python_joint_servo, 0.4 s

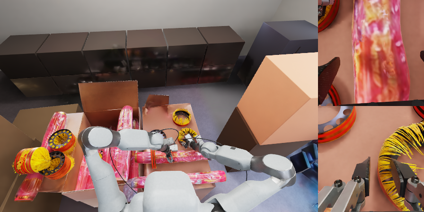R joints -115 -31 56 118 102 -8 10, 514 -158 808, 57 41 -71, 59 -81 0, 29. L joints 111 74 -74 -113 -104 21 12, 387 -80 843, 10 -41 -91, -99 -8 -7, 98. Camera -52 35 1901, 65 -1 -76, -1 -100 1
right.servo_j([-2.002, -0.549, 0.985, 2.054, 1.773, -0.134, 0.169])
right.gripper.move(0.029)
left.servo_j([1.931, 1.299, -1.286, -1.967, -1.808, 0.375, 0.206])
left.gripper.move(0.098)

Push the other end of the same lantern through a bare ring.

right.servo_j([-2.122, -0.612, 1.006, 1.999, 1.760, -0.054, 0.184])
left.servo_j([2.046, 1.377, -1.280, -1.911, -1.807, 0.339, 0.133])
left.gripper.move(0.099)
